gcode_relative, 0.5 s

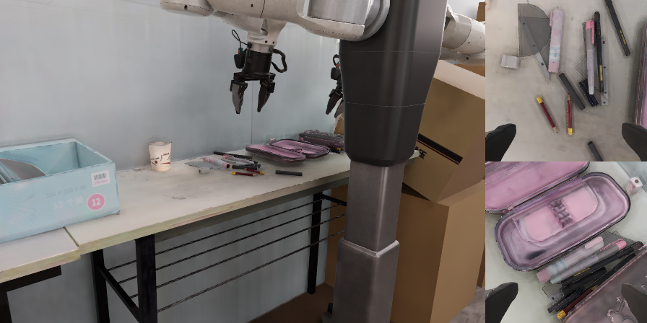R 280 -287 144, 29 37 -88, 79 -62 0, 82. L 317 104 187, 20 -1 -98, 0 -100 1, 82. Camera -405 869 315, 68 -69 -26, -71 -70 1

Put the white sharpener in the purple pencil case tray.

T1 G91 G1 X0.7 Y3.2 Z-3.0 A-0.6 B0.5 C0.8 S82.4
T2 G91 G1 X-4.2 Y-1.5 Z2.5 A0.1 B1.4 C0.1 S82.4
